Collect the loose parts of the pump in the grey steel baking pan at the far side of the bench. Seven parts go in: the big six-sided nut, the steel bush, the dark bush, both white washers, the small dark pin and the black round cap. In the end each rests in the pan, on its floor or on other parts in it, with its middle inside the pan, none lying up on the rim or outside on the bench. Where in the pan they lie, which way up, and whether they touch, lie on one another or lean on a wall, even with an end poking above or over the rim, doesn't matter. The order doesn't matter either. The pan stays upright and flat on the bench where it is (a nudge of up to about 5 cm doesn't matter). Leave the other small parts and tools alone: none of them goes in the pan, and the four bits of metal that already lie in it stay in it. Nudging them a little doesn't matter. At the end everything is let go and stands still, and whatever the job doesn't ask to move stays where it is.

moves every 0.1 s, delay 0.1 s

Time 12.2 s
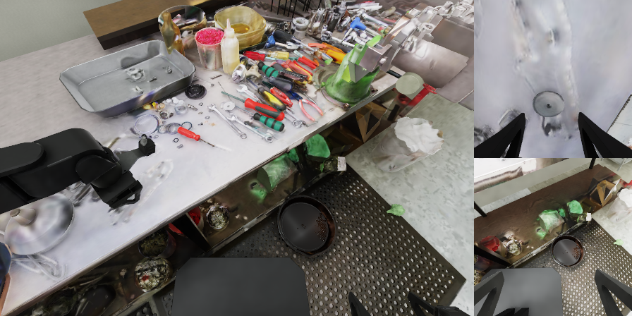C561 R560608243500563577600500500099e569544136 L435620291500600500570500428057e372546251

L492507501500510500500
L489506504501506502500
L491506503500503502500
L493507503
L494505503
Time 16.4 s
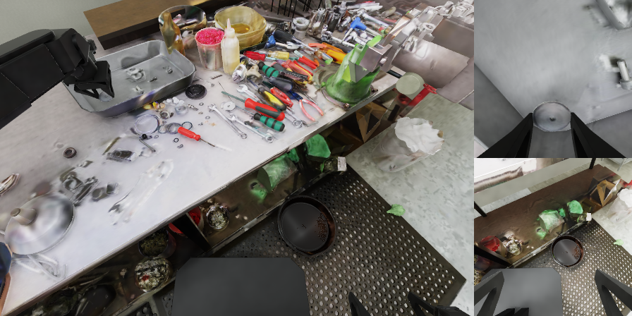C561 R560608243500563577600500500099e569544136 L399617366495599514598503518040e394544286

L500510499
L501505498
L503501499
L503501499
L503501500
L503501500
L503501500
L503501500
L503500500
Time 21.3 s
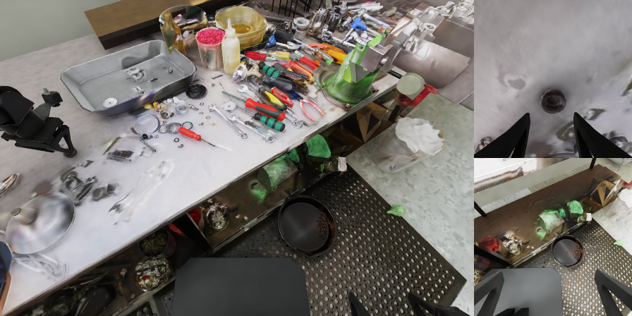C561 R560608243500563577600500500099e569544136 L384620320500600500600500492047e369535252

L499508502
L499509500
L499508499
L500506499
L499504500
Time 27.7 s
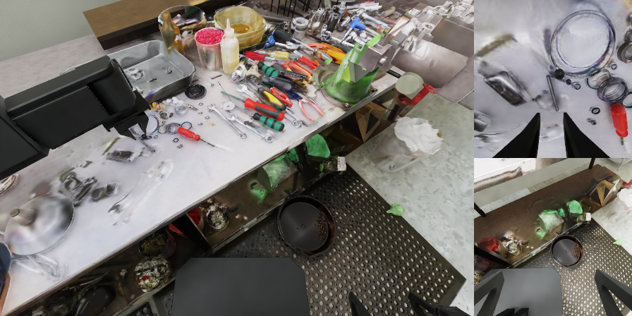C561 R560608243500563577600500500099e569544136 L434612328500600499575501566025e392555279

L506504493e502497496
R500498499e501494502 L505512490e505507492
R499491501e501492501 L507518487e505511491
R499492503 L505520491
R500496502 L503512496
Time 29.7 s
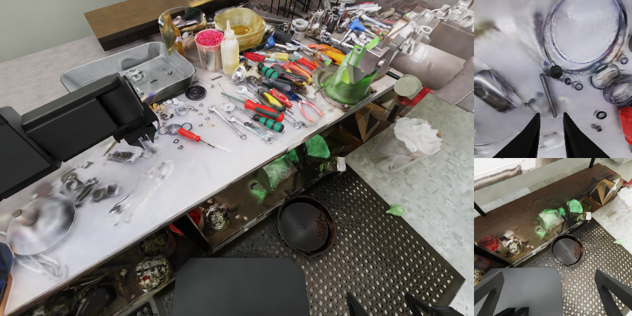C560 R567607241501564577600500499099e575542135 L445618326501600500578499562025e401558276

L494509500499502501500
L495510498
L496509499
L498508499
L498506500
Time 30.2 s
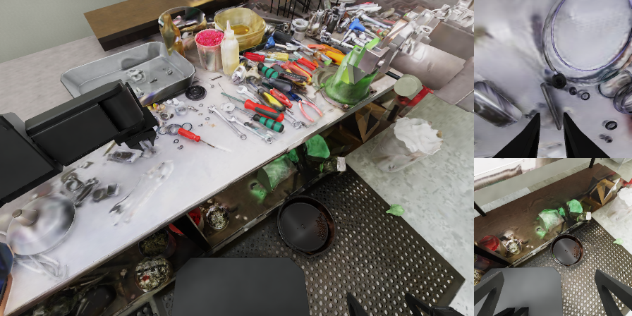C560 R567607240501564577600500499099e575542135 L444622325500600499580500560025e401560275

L500504501
L501503502
L502502502
L503500501
L504500501
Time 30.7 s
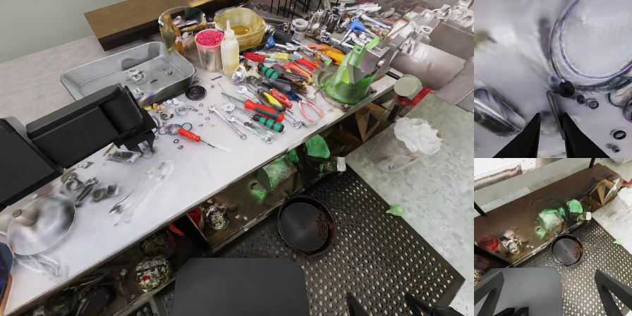C560 R567607240501564577600500499099e575542135 L442624325500600499579501561025e401561274

L504500501
L505500501
L504499501
L504499500500501500481
L503500500500501500481
L501499500500500500492
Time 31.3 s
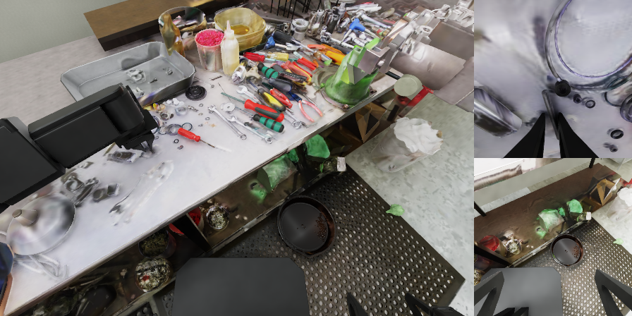C560 R567607240501564577600500499099e575542135 L443624326500600500580500560009e401561274

hold
hold
hold
L499483500500500501506
L499466500
L500449518506506502500
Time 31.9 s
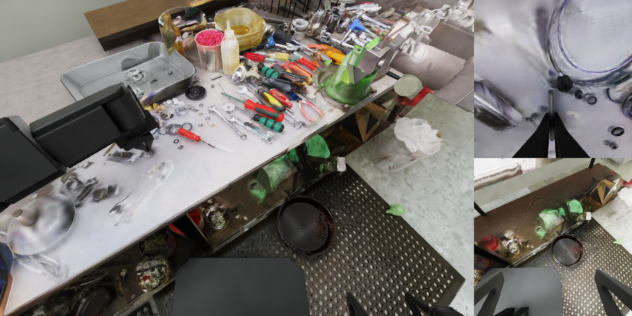C560 R567607241501564577600500499099e575542135 L445622324500600497579502562005e402559276

L494440534510509503500
L492460552512512504500
L493483564514515506500
L490500568514513507500
L498501569514514505500
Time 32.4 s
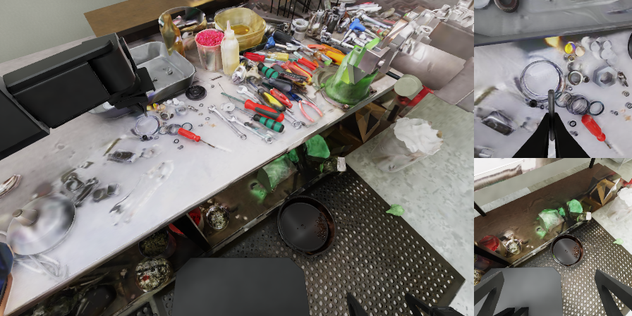C560 R567607241501564577600500499099e575542135 L444606347496598517591496541005e403547284

L498495571513513504500
L493493574513511504500
L491501567510506503500
L490512557506501502500
L490523537502498502500
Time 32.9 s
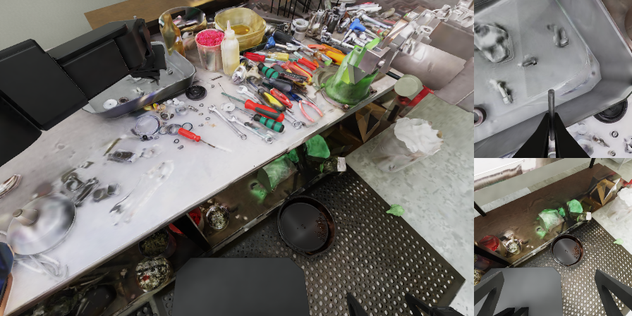C560 R567607240501564577600500499099e575542135 L446608381498592540599496514005e415546294

L489526523499496501500
L490520512499497500500
L490513507499496500500
L494502505
L498497503
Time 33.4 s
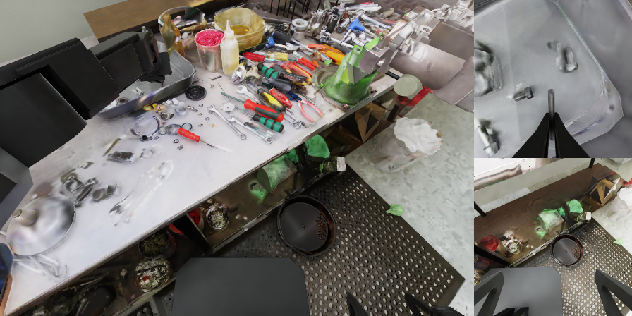C560 R567607240501564577600500499099e575542135 L443620389495592539599498516005e428548300

L501494504
L502493504
L502493504
L502493504
L502494504
L502495503
L501498501
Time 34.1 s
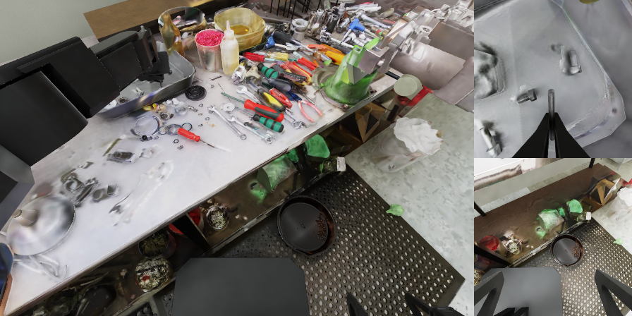C560 R567607240501564577600500499099e575542135 L443619390495592540599498516005e428548300

hold
hold
hold
L500499500500500500514
L500499500500500500514
L500499500500500500509
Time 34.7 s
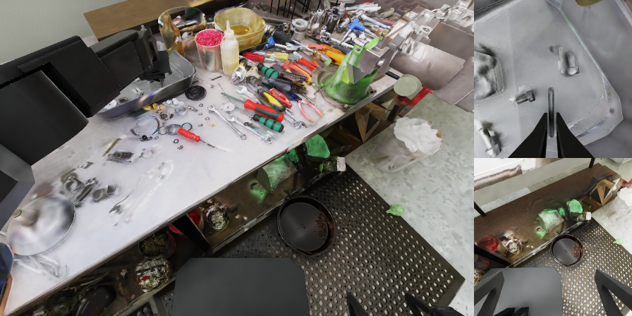C560 R567607240501564577600500499099e575542135 L443619390496592540599498516013e428548301

hold
hold
hold
L504479493500498500500
L509459487500496500500
L536456482503494501540
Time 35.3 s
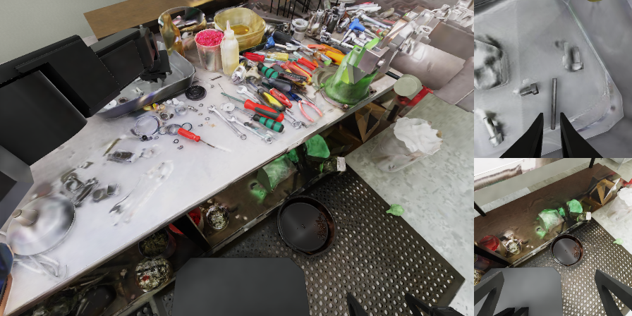C560 R567607240501564577600500499099e575542135 L444616387494593537598498522018e429548301

L550468476504486502540
L570489472502487501540
L584503472500490500532
L564525481499495500520e548527504
L535537493499499501507e538529497
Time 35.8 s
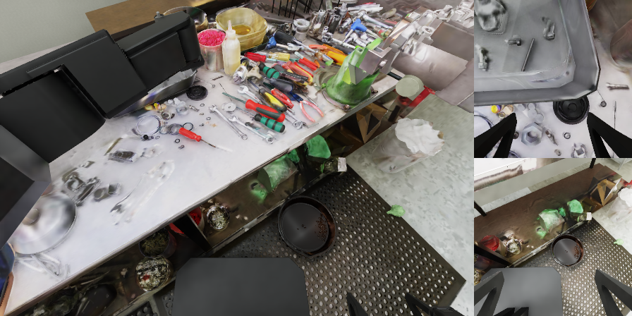C560 R567607240501564577600500499099e575542135 L468604378481591538588498548079e435549302

L501540497496495500500
L483532502497495502500
L485517502499497501500
L493510497
L501507495
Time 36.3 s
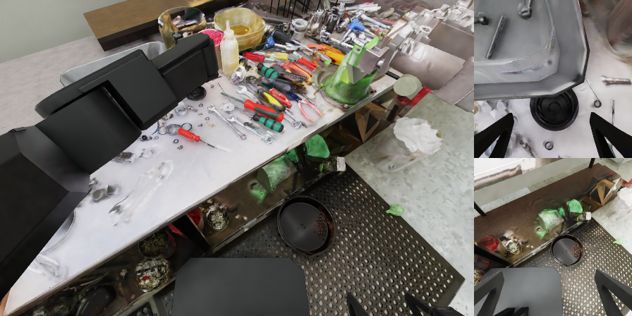C560 R567607240501564577600500499099e575542135 L471615379480591537586499550083e445556302

L501505496
L501505496
L501505496
L501504497
hold
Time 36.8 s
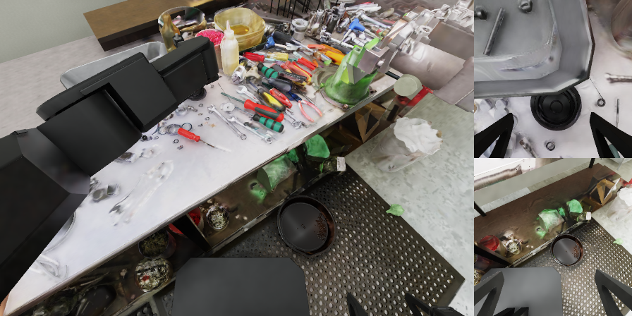C560 R567607240501564577600500499099e575542135 L471617378480591536586499550083e445557301

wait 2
L502500500
L503500500
L505502500499500500500
L505505500
L501508501
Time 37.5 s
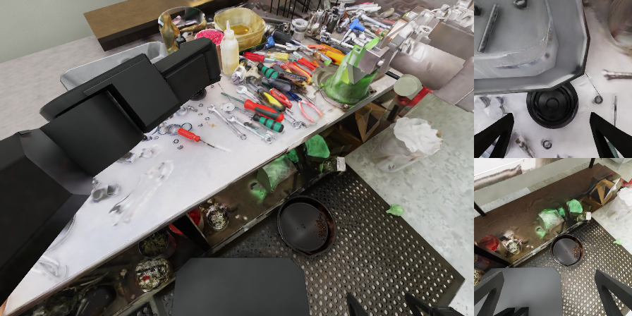C560 R567607240501564577600500499099e575542135 L473618378480591536587499550083e446557301

L498509502
L494512502
L494513502
L495511500
L496509499
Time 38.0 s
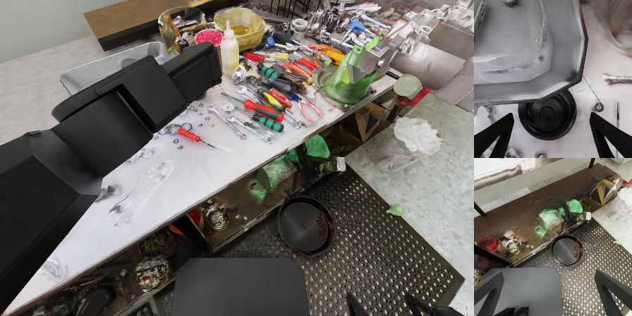C560 R567607240501564577600500499099e575542135 L473621380480591537587499549083e450558302

L496508500
L497508500
L497506499
L497504499
L498503499
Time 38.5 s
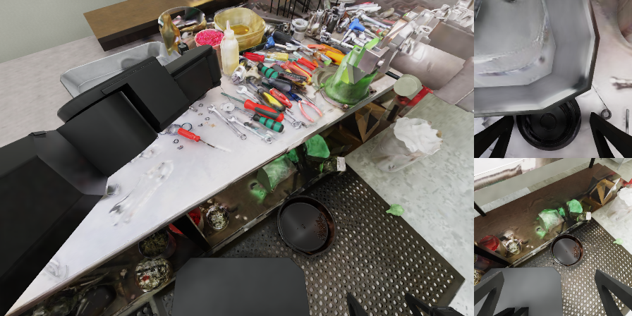C560 R567607240501564577600500499099e575542135 L472624381480591536587500550083e451558302

L498503499
L498502499
L497503499
L497503499
L497503499
L497502499499500501480
L497502499499500501480
L498503498499500500489
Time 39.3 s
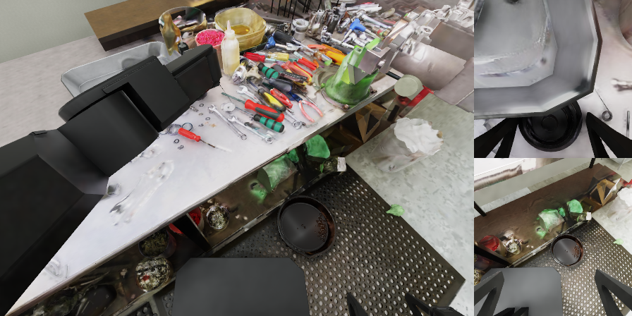C560 R567607240501564577600500499099e575542135 L472624381480591536587500550071e452558302

L497502498
L498502498
L498502498
L501488493499500500506
L504474488
L500452488503505502500
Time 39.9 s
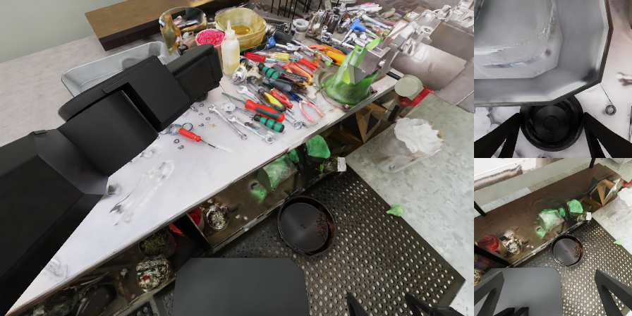C560 R567607240501564577600500499099e575542135 L474623377480593532585501552068e450558302

L490435490506507502500
L462447501508510502500
L443462512509512503500
L426482508505510504500
L422489506504510504500e442497473
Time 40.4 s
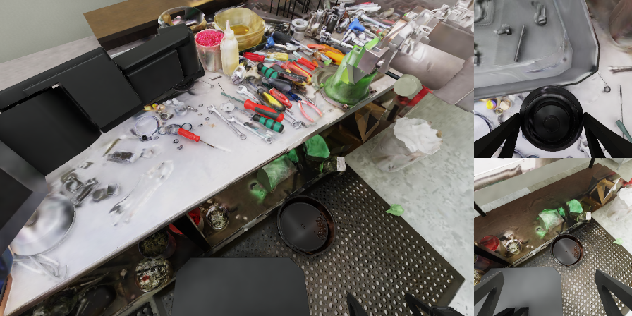C560 R567607240501564577600500499099e575542135 L461607374483591537592501539068e429552298

L426492505503510502500e448498471
L429494504503509501500
L425490506504507502500
L420490507504505502500
L425503507502501503500
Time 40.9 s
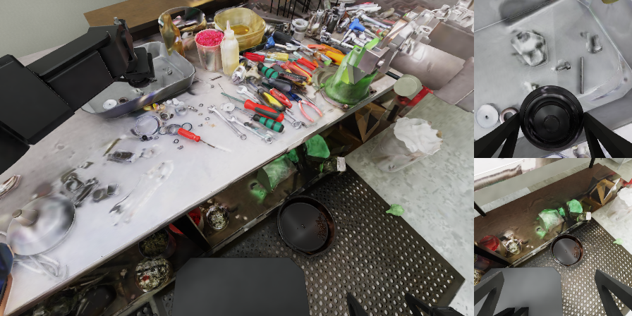C560 R567607240501564577600500499099e575542135 L430607377490589544598502518068e408550287

L435513508501498503500
L459520509
L475522509501497501500e511507506
L494517509e514509507
L506513507
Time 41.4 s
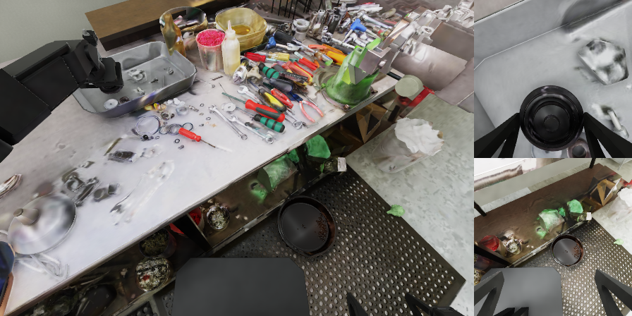C560 R567607240501564577600500499099e575542135 L407617380488589545598505518068e405549285

L504503506
L499496504
L499493504
L501492505
L501492505
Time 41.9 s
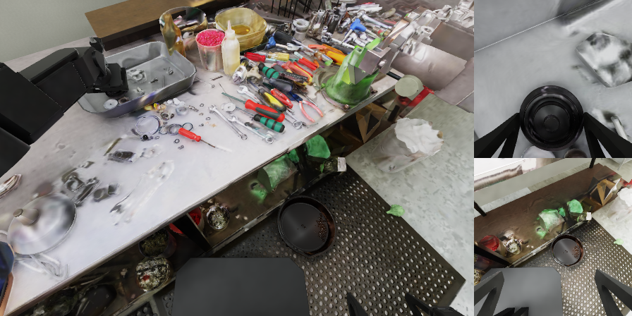C560 R567607240501564577600500499099e575542135 L408621380488589544598504518068e408551287

L501492505
L502493504
L502494503
L501496502
L501497502
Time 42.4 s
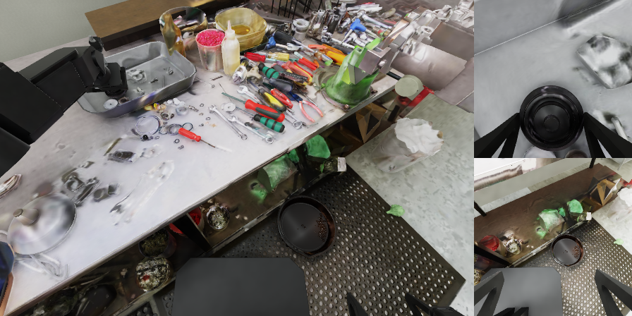C560 R567607240501564577600500499099e575542135 L407620381488589544598504518068e408551287

L501497502
L501497501
L501497501
L501497501
L500498501
L499498501
L499498501
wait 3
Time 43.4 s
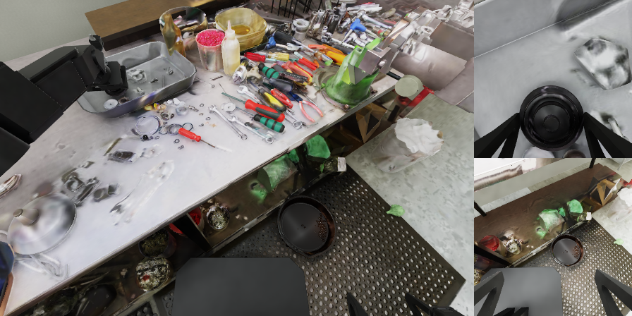C560 R567607240501564577600500499099e575542135 L408619381488588545598504518068e408551287

hold
L500500500500500500514
L500500500500500500514
L500500500500500500509
hold
hold
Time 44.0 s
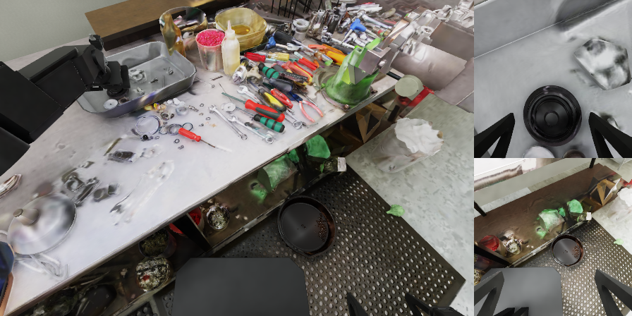C560 R567607240501564577600500499099e575542135 L408619381488588545598504518080e407551286

hold
L509484488
L517467476
L541461474499508499500
L551468472495510500500
L568484481492513500500
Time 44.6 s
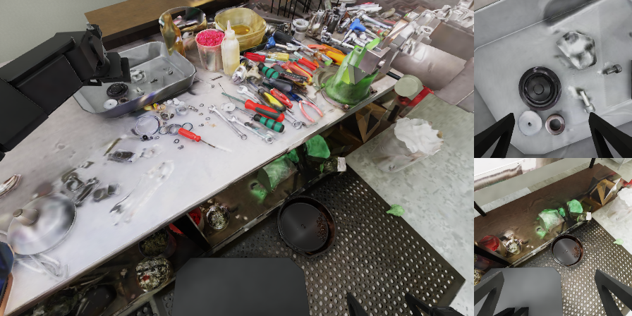C560 R567607241501564577600500499099e575542135 L417608374489590541598504518080e403550283

L576496487489517500500
L578500493487517500473e532502526
L582500495487518500473e539500530
L581503494486517499486
L572503493485516500500
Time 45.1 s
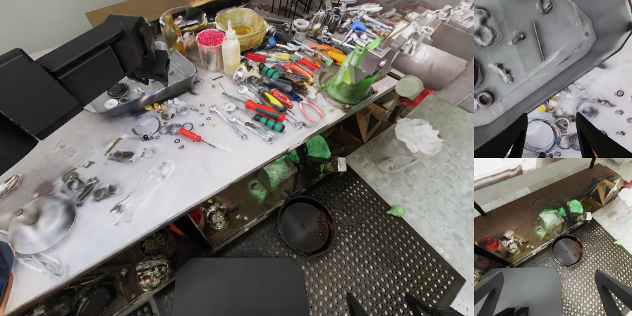C560 R567607240501564577600500499099e575542135 L453605368498597523599505490052e413549291

L568504493485514501500
L567505493487512501500
L567508493490509501500
L563511493492506501500e553488520
L543524494495503501500e541492512
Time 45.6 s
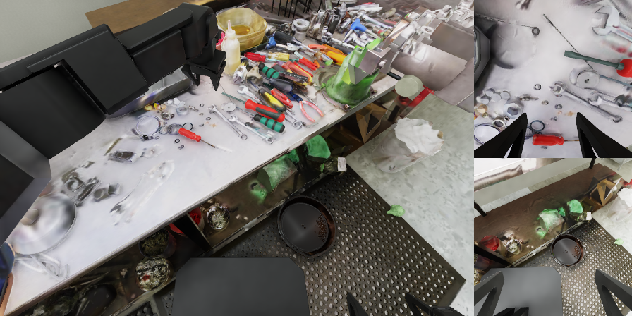C560 R567607240501564577600500499099e575542135 L488605365502600502595499468053e436547303

L519532499499501504500
L501535497498498503500
L494535494497498502500
L495525492497500502500
L498515493497499502500e504501500
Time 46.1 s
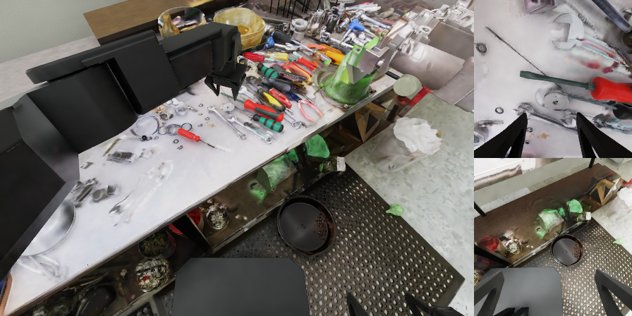C560 R567607240501564577600500499099e575542135 L498615365502600501594499466053e449547306

L501507495
L501506495
L501502498
L500502498
L500502498
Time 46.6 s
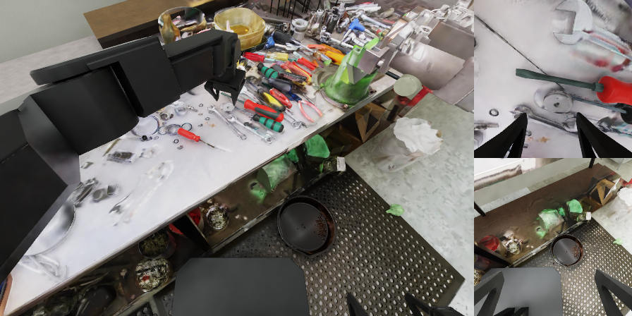C560 R567607240501564577600500499099e575542135 L497618364501600500594499466053e449547306

hold
hold
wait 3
L502500499500506500500
L503501498500511500500
L502502499501514500500
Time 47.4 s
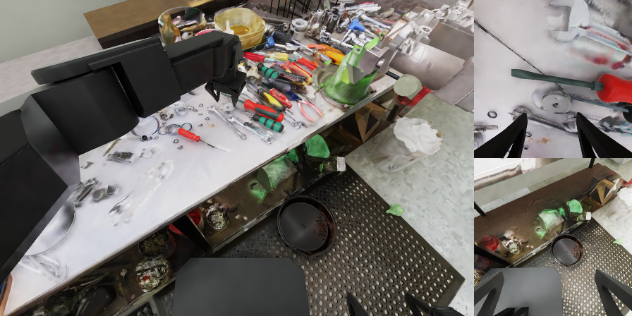C560 R567607240501564577600500499099e575542135 L498619363500600499592500461053e450547306

L501502500501516500500
L498505500501511501500
L495507502501506501500e503492503
L495508501500503501500e504493503
L493507503
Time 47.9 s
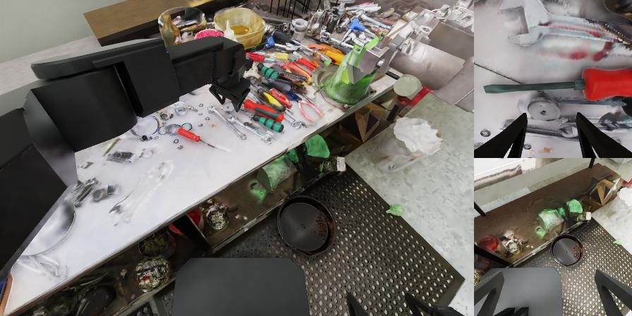C560 R567607240501564577600500499099e575542135 L500621362502600499582498443053e451546307

L497505503
L500505500
L500506499
L498507499
L498506499
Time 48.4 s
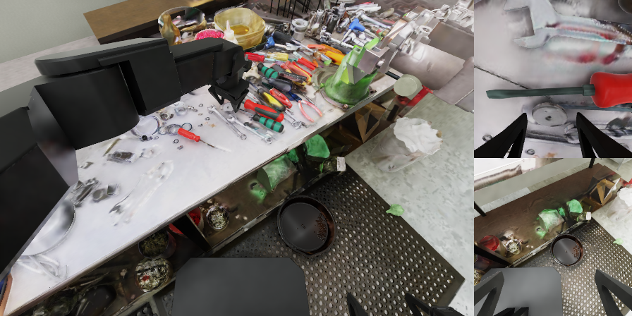C560 R567607240501564577600500499099e575542135 L500623363501600500582499443053e452545307

L499506498
L500505497
L499505497e501498501
L499505497e501498501
L498503497
